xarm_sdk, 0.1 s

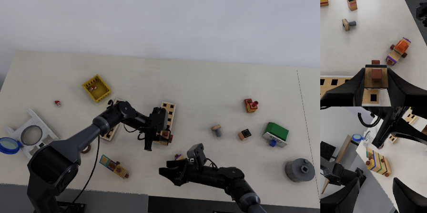R 179 -57 176, 16 91 -38, 50 -41 -76, 55. L 307 -48 125, -11 -69 -72, -99 14 1, 31. Camera 71 -36 966, 39 2 -92, 6 -100 0
right.set_servo_cartesian([178.7, -56.6, 175.7, -116.2, -31.5, 4.2])
right.set_gripper_position(469)
left.set_servo_cartesian([306.8, -47.7, 124.6, 178.9, -43.9, -97.3])
left.set_gripper_position(264)

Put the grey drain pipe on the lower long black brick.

right.set_servo_cartesian([178.8, -56.5, 175.7, -116.2, -31.5, 4.1])
right.set_gripper_position(475)
left.set_servo_cartesian([290.7, -37.6, 122.4, 179.9, -45.3, -106.9])
left.set_gripper_position(0)
